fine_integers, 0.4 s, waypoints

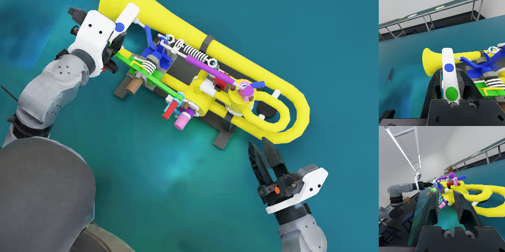R 289 -178 185, 68 71 15, 68 -55 -50, 26. L 401 140 173, 91 -6 -41, -14 -97 -18, 24. Camera 6 -175 949, 33 14 -93, 40 -92 0
28887,-17754,18488,-15857,-2250,-14615,2576,40093,13991,17344,-25594,3338,-16565,2389

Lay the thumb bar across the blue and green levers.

28888,-17754,18489,-15847,-2265,-14613,2565,39798,12632,16821,-25808,3507,-16452,556
